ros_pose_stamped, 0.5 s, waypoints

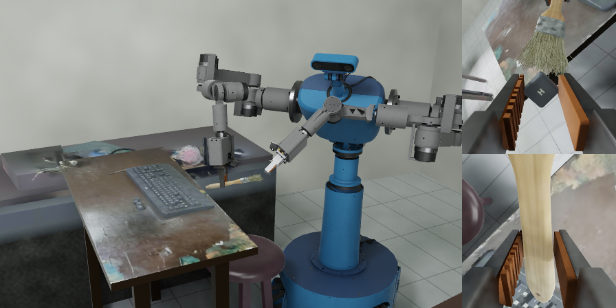R 668 -254 122, 18 14 -97, 97 12 20, 19. L 621 -115 176, 57 -51 -64, -82 -25 -52, 22. Base. Camera 2054 425 784, -85 -40 -34, -43 90 0
right_pose: {position: {x: 0.6681, y: -0.2538, z: 0.1224}, orientation: {x: 0.652, y: 0.749, z: 0.115, w: 0.022}}
right_gripper: {position: 0.0190}
left_pose: {position: {x: 0.6215, y: -0.1145, z: 0.1759}, orientation: {x: -0.668, y: 0.612, z: -0.422, w: 0.004}}
left_gripper: {position: 0.0216}
base: {forward: 0.0000, left: 0.0000, turn_left: 0.000}

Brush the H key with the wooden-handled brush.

right_pose: {position: {x: 0.6670, y: -0.2428, z: 0.1282}, orientation: {x: 0.653, y: 0.748, z: 0.116, w: 0.021}}
right_gripper: {position: 0.0153}
left_pose: {position: {x: 0.6215, y: -0.1144, z: 0.1758}, orientation: {x: -0.669, y: 0.612, z: -0.421, w: 0.004}}
left_gripper: {position: 0.0175}
